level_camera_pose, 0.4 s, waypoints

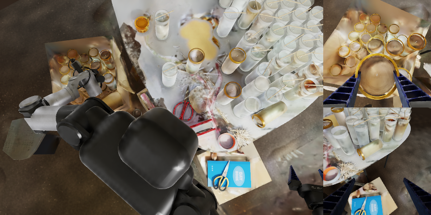R 551 800 -62, 13 58 81, 99 -4 -13, 103. L -442 1125 450, -40 78 49, 77 0 63, 65. Camera 1023, 0 98 22, 100 0 0
R638700235513558581599496487103 L389781363460578549577500563065

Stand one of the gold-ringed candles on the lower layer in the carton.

L389804363460577549577500563024
